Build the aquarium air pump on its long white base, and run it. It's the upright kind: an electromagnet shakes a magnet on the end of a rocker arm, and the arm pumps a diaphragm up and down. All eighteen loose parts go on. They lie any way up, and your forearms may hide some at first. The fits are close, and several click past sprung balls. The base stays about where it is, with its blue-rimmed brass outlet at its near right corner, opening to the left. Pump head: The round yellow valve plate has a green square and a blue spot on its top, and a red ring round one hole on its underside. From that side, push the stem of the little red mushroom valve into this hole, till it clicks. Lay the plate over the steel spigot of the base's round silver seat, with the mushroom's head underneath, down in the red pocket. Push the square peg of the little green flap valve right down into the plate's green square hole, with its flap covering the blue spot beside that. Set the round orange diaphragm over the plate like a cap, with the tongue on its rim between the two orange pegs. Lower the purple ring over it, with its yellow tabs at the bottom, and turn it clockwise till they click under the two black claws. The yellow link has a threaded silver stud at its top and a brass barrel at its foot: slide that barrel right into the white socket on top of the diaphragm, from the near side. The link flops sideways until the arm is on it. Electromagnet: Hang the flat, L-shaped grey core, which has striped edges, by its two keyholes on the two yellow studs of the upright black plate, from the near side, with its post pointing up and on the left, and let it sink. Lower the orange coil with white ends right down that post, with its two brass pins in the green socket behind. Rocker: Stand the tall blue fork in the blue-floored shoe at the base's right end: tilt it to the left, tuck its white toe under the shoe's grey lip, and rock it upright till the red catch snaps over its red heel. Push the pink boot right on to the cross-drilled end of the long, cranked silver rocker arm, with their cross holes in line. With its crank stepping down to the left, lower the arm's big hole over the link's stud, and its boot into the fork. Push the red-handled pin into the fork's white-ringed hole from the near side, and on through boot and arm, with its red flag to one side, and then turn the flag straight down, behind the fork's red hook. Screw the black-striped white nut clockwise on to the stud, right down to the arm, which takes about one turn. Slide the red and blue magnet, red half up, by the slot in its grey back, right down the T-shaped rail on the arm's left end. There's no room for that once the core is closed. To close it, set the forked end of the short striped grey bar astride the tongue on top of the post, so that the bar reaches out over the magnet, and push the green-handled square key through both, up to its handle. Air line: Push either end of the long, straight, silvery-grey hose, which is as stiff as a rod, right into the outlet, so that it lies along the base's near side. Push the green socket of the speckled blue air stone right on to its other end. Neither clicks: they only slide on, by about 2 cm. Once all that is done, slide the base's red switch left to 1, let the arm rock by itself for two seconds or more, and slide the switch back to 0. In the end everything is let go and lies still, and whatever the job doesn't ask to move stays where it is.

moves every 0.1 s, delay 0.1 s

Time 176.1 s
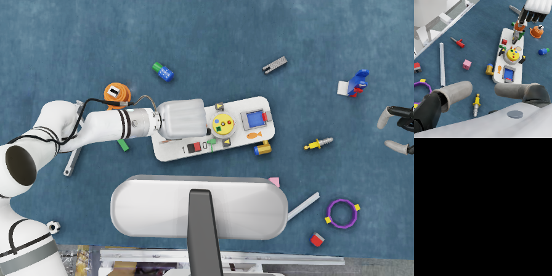C581 R586708282422559479459477588025e622639223 L485744288506597476598499520024e427643258

L466489484
L466489484
L467489484
L466488484
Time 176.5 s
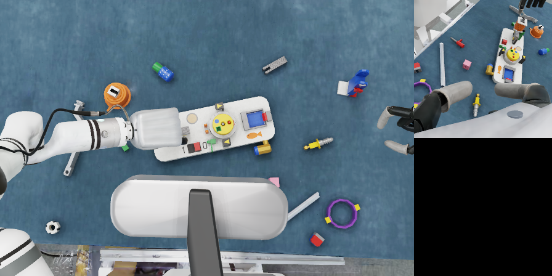C581 R586708282422559479459477588025e622639223 L473740282506597476598499520024e421638253

L466488484
L466489484
L467489484
L466489484
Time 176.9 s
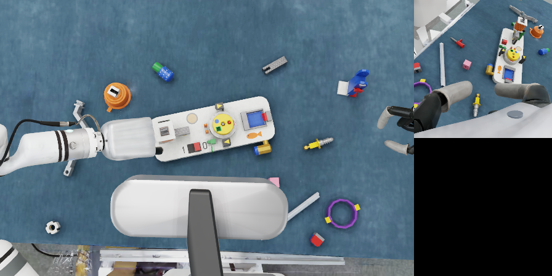C581 R586708282422559479459477588025e622639223 L459735275506597476598499520024e415634248

L466488486
L466488485
L466488485
L468490486
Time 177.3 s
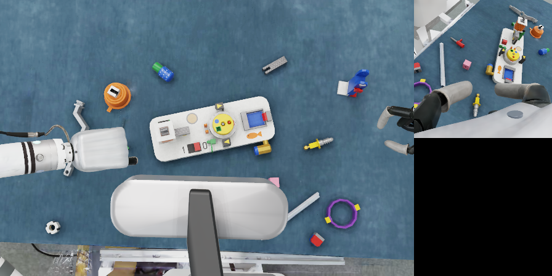C581 R586708282422559479459477588025e622639223 L448731271506597476598499520024e411632243

L478493491
L483494492
L483494492
L482495492
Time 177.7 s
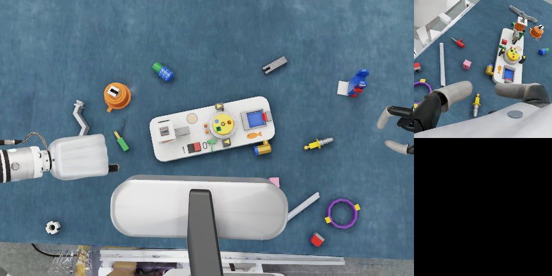C581 R586708282422559479459477588025e622639223 L439728267506597476598499520024e408631240

L486496494
L488497495
L490497496
L491497496
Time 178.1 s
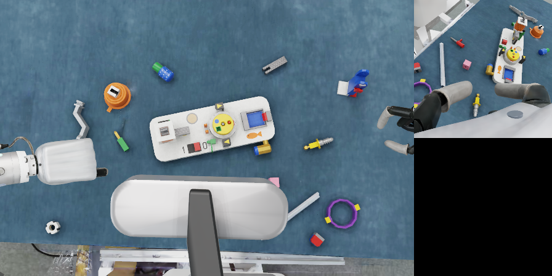C581 R586708282422559479459477588026e622639223 L435726265506597476598499520024e407631238

L491497496
L491498496
L491498496
L494499497
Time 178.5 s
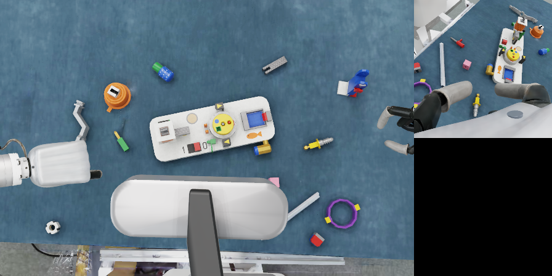C581 R586708282422559479459477588026e622639223 L432725264506597476598499520024e406631237

L496499498
L498500499
L498500499
L498500499
L498500499
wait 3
R498500502e500500501
R493501505502499500500e498502505
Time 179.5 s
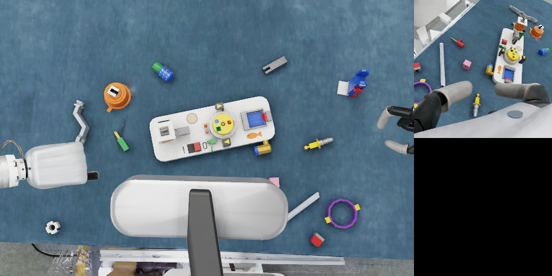C581 R586708282422559479459477588026e621639223 L431725263505597476598499520024e406631237

R485502510505497500500e496504510
R476503514506496500500e494506514
R468504517508495500500e491507518
R461506520509494499500e488508523
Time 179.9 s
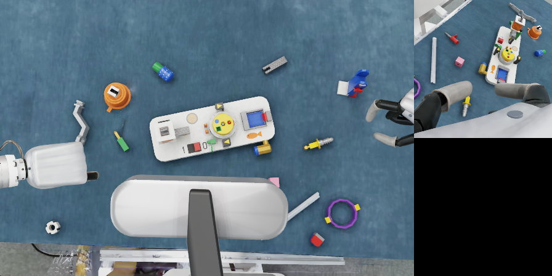C581 R578709288424562481454469583026e619641229 L431725263505597476598500520024e406631237

R455507521509493499500e484509526
R449508520510493498500e480509528
R443510518511493497500e476509530
R438512515510492497500e472509531
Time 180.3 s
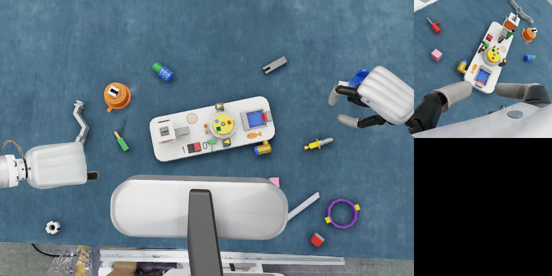C581 R561712296429568484445460574026e613644238 L431725263505597476598500520024e406631237

R435514511510491496500e467509532
R433517506511491494500e462508531
R432519500511491492500e458506528
R434522495510490491500e454504526
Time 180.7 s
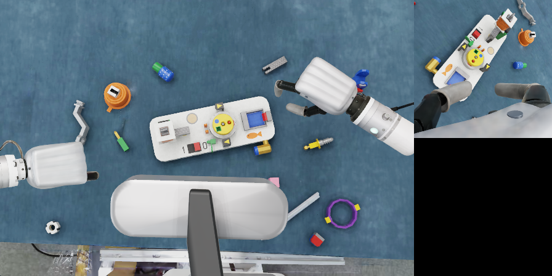C581 R532719302439579489431454556026e597647252 L431725263505597476598500520024e406631237

R437525489510489489500e451504522
R442528484511489487500e449503518
R446529479511489486500e448502513
R454530477511488486500e449501509
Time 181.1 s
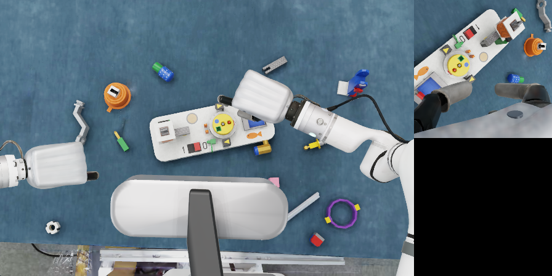C581 R511728299454589495417459539026e580648259 L431725263505597476598500520025e406631237

R461530475512488485500e449501504
R469530475513488484500e451500500
R475529475512488484500e454500497
R483527478512489485500e458500494
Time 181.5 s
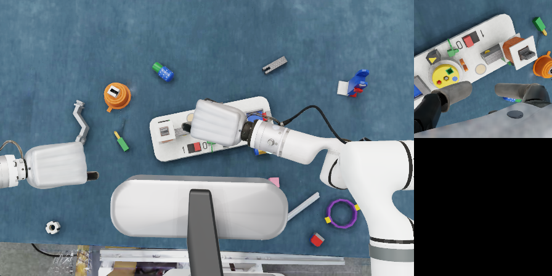C581 R496739290475597507405474517026e561648262 L431725263505597476598500520025e406631237

R488524480511489486500e462501492
R493521483510490487500e467501491
R496517487510492489500e473501492
R498514490508493491500e479501492
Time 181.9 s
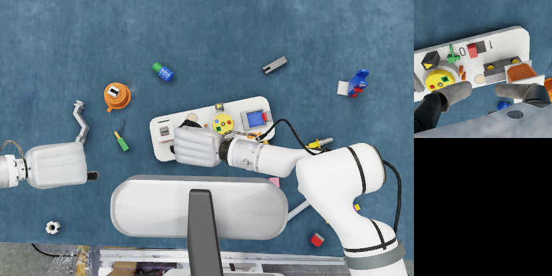C581 R491747284492597521400492499026e546648259 L431725263505597476598500520025e406631237

R500511492505495493500e485501494
R501506496503497496500e491501496
R501503498e496501498
hold
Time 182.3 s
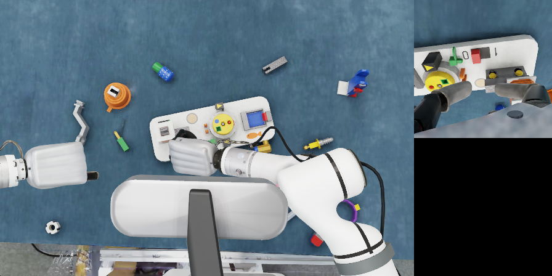C581 R491751281498596527400500492026e541648257 L431725263505597476598500520025e406631237

hold
hold
hold
R500510500500500500485
R500518500500500500485
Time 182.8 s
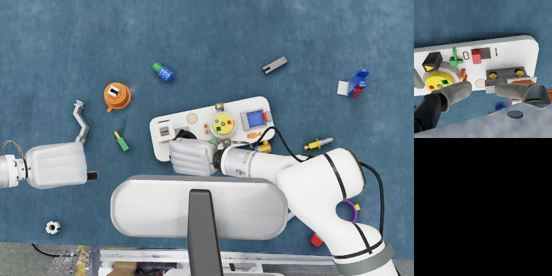C581 R490752282498596527400500492024e540650257 L431725263505597476598500520025e406631237

R501521499500500500492
R500512500
R501509500
R500509501
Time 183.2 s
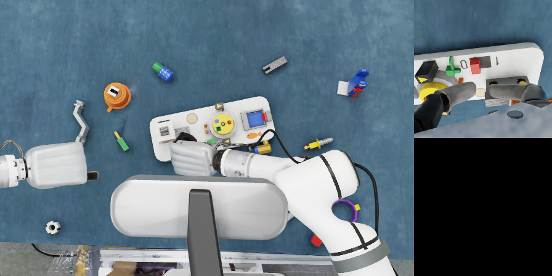C581 R491758281498596527400500492015e541655258 L431725263505597476598500520025e406631237

R501511500
R501509500
R501508500
R500508501
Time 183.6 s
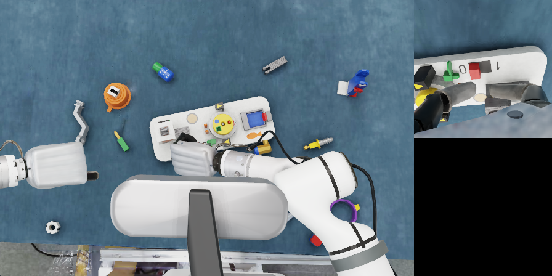C581 R491761281498596527400500492015e541658257 L431725263505597476598500520025e406631237

R501508501
R501506500
R501503500
hold
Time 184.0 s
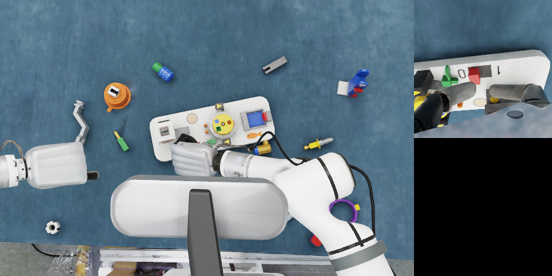C581 R491763281498596527400500492015e542661257 L431725263505597476598500520025e406631237

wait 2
R514504502
R525506502
R527506502
R517502502500501500500
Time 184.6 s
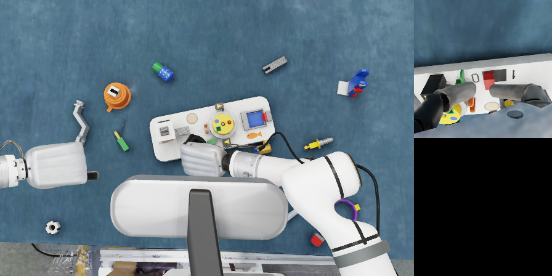C581 R497765281498596527400501492015e545663258 L431725263505597476598500520025e406631237

R511505503
R508508502
R507510501
R505508500
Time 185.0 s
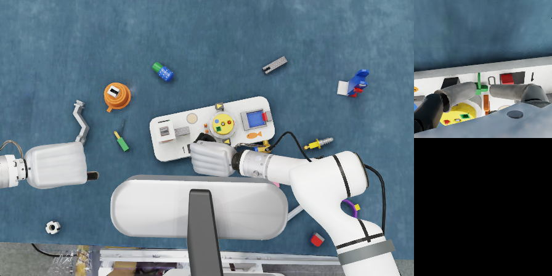C581 R502768282499596527400501493015e548665259 L431725263505597476598500520025e406631237

R505506500
R503503500
R501504500
R499506500
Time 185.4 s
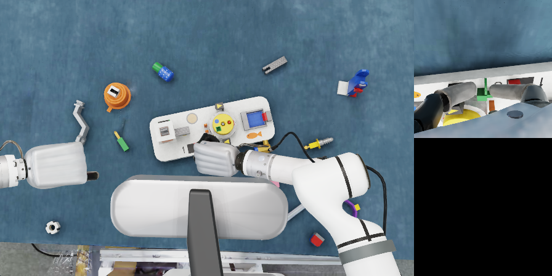C581 R503770283499596527400500493015e549668258 L431725263505597476598500520025e406631237

R500508499
R500506499
R500503499
hold
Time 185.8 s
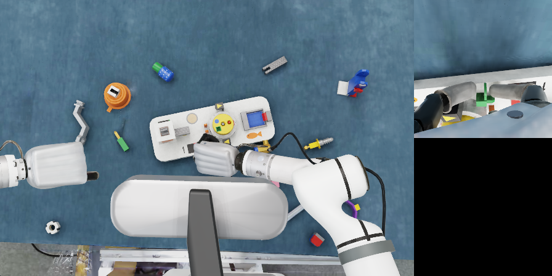C581 R503772283499596527400500493015e550670258 L431725263505597476598500520025e406631237

hold
hold
R500500500500500500487
R500500500500500500487
hold
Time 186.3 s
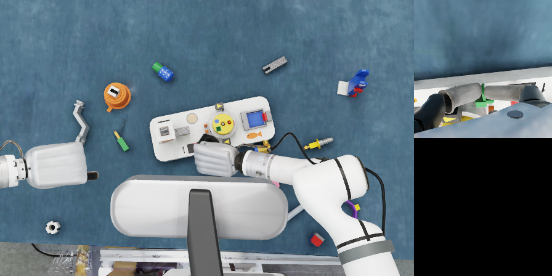C581 R503772283499596527400501493002e550669258 L431725263505597476598500520025e406631237

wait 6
R500485498
R500470497
R498471500
R499475502493502503500
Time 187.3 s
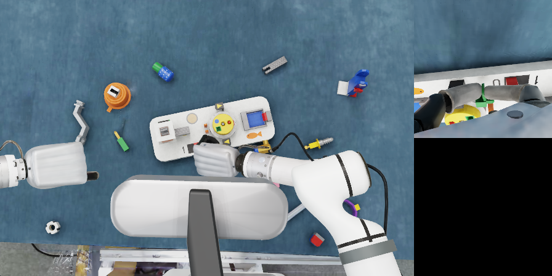C581 R503766281499596527400501493001e549664259 L431725263505597476598500520025e406631237

R499476501487504506500
R499476505488504507500
R499482504488504506500
R499484505487504507500
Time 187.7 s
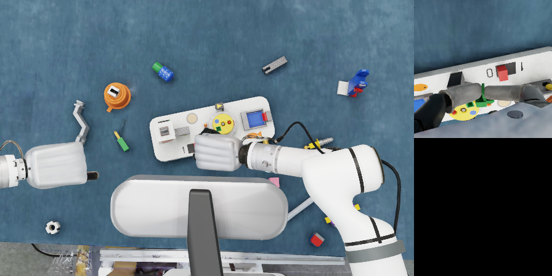C581 R502758281491599510400492499001e551657261 L431725263505597476598500520025e406631237

R498483505485505508500
R499483505485505508500
R499483505485505507500
R498484504485505507500
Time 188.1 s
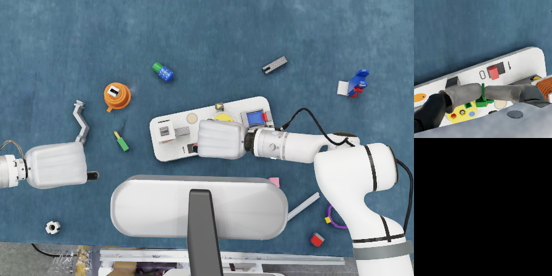C581 R502751282480597488402481510001e556657261 L431725263505597476598500520025e406631237

R498484504486505508500
R498484504485505508500
R498483504485505508500
R498483504485505508500
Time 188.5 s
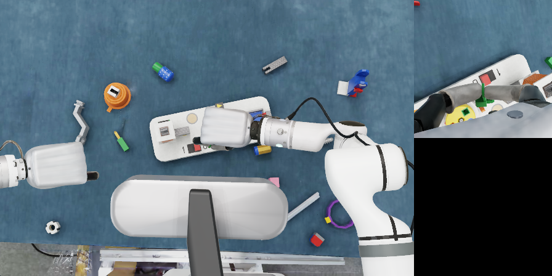C581 R501744283466587465407473525001e561659262 L431725263505597476598500520025e406631237

R498484503485505508500
R498485503485505508500
R497485502484504508500
R498485502485504508500
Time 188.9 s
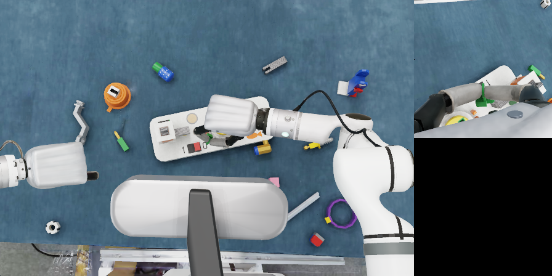C581 R500739284454574451412470537001e564661261 L431725263505597476598500520025e406631237

R497485502485505508500
R497485501484505508500
R497485502484505508500
R498485503485506508500
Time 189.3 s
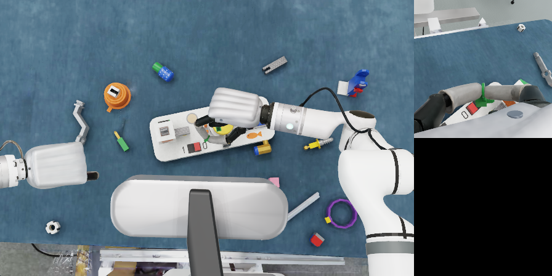C581 R499732284441553438419471551001e567665261 L431725263505597476598500520025e406631237

R497485502485506508500
R497484502484505509500
R497484502483505509500
R498485502484506508500
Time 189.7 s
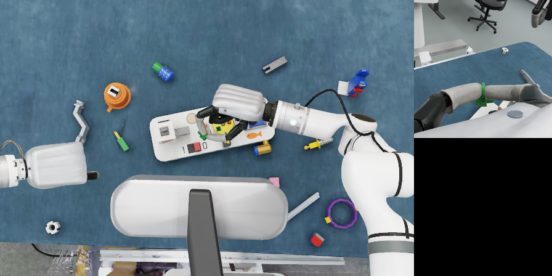C581 R498726285432532434426474563001e569668260 L431725263505597476598500520025e406631237

R497485502484506508500
R498484502483505508500
R498484503484505508500
R498485502484506508500
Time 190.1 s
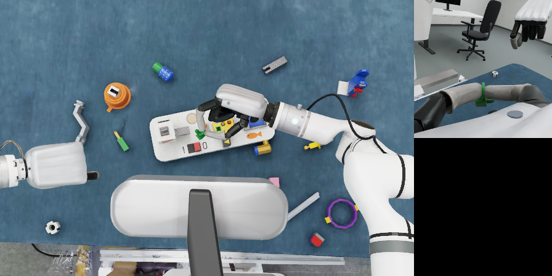C581 R497720285425508434434482573001e570669260 L431725263505597476598500520025e406631237

R498484503484506508500
R498484503483506508500
R499484503483506508500
R499490502490504504500 L505499502507503499500
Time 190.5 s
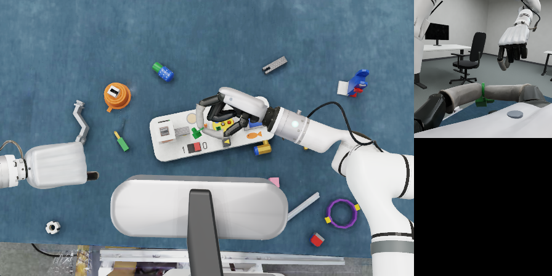C581 R496714286421484441442493581001e571668260 L431725263505597476598500520025e405631237

R500496502 L511498503515505499500
R500498502 L514498502517505498500
L514498502517505498500
L514498503517505499500
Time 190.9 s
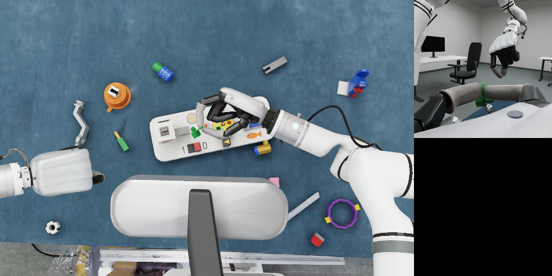C581 R496713286420479444444496583001e571667260 L435724264506600496599494512025e404630234

L514497503517504499500
L514497502517504499500
L514498502517503499500
L515498503518503500500
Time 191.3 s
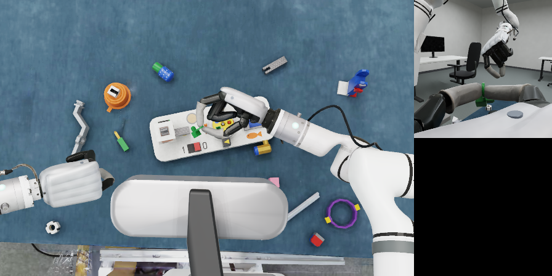C581 R496712286420479444444496583001e571667260 L440723266508597522600491502025e401631231

L515498503518502500500
L516498502517502500500
L515499502517501501500
L516499502517501501500
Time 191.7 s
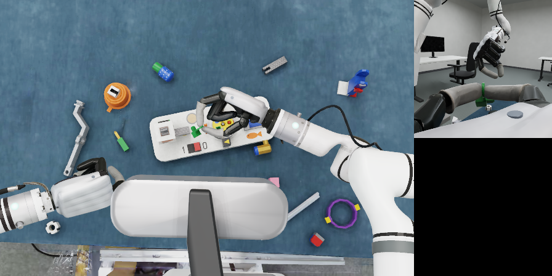C581 R496712286420479444444496583001e571667260 L446722267509587548600492496025e399633227

L516499502517500501500
L516498503517500502500
L516498502517499502500
L517498502517499503500
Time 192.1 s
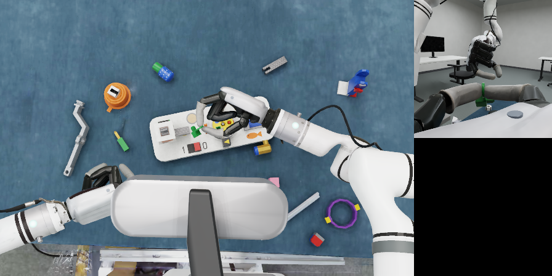C581 R496712286420479444444496583001e571667260 L452720269507569572600497493025e395639223

L517499502517498503500
L517499503517498503500
L517499503516498504500
L517498503516497505500
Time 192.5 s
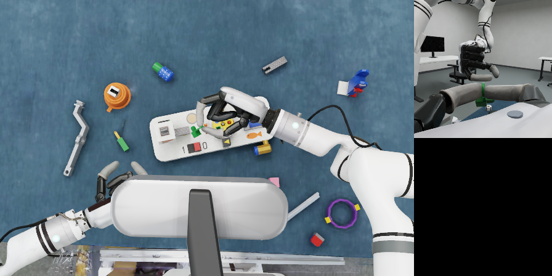C581 R496712286420479444444496583001e571667260 L458720270503551586600504495025e392647220

L517498503516497505500
L517499503516497505500
L517499504516497506500
L518499504515496507500
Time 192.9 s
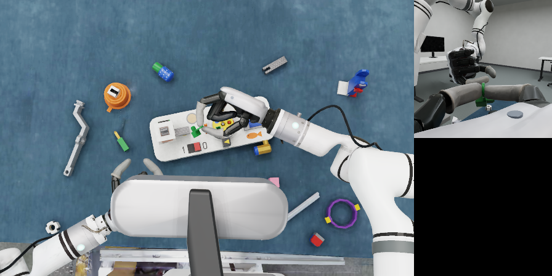C581 R496712286420479444444496583001e571667260 L464719271496527596599513500025e391658215

L518498504515496507500
L518498504514496508500
L517498504514495509500
L518498504514495509500
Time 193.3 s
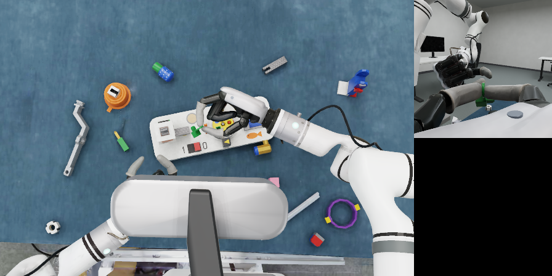C581 R496712286420479444444496583001e571667260 L472717272488500599596525512025e392672207

L518498505514496509500
L518498505514496510500
L517498505513496511500
L518498505512496511500
